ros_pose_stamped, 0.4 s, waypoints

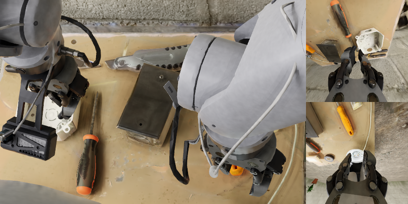R 305 -137 110, 0 0 -100, -25 -97 0, 35. L 410 124 80, 0 0 -100, 22 98 0, 5. Camera -4 -180 979, 41 18 -89, 11 -98 -14
right_pose: {position: {x: 0.3048, y: -0.1366, z: 0.1103}, orientation: {x: -0.992, y: 0.124, z: 0.002, w: 0.002}}
right_gripper: {position: 0.0349}
left_pose: {position: {x: 0.4102, y: 0.1244, z: 0.0805}, orientation: {x: 0.109, y: 0.994, z: -0.002, w: 0.001}}
left_gripper: {position: 0.0049}

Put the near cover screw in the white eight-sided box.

right_pose: {position: {x: 0.3048, y: -0.1366, z: 0.1103}, orientation: {x: -0.992, y: 0.125, z: 0.002, w: 0.002}}
right_gripper: {position: 0.0359}
left_pose: {position: {x: 0.4174, y: 0.1718, z: 0.0596}, orientation: {x: 0.105, y: 0.994, z: 0.003, w: 0.001}}
left_gripper: {position: 0.0000}
